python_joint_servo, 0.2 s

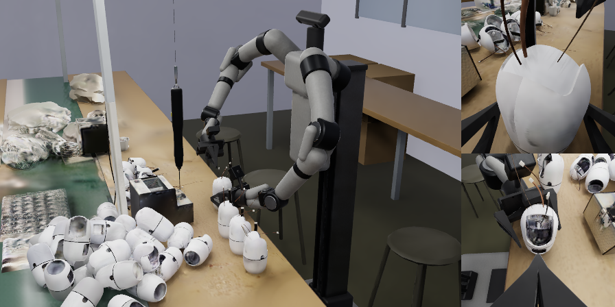R joints -41 66 -76 -106 30 -16 -35, 328 -68 134, 5 86 -50, 100 -5 0, 0. L joints -29 46 -86 -82 32 -40 -6, 335 21 51, 40 -88 -23, -91 -41 0, 89. Camera 930 1692 857, -33 -88 -34, -94 35 0
right.servo_j([-0.721, 1.146, -1.335, -1.853, 0.531, -0.276, -0.606])
right.gripper.move(0.000)
left.servo_j([-0.508, 0.795, -1.494, -1.428, 0.557, -0.703, -0.097])
left.gripper.move(0.089)

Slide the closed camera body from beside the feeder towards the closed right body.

right.servo_j([-0.722, 1.181, -1.324, -1.838, 0.538, -0.320, -0.633])
left.gripper.move(0.090)
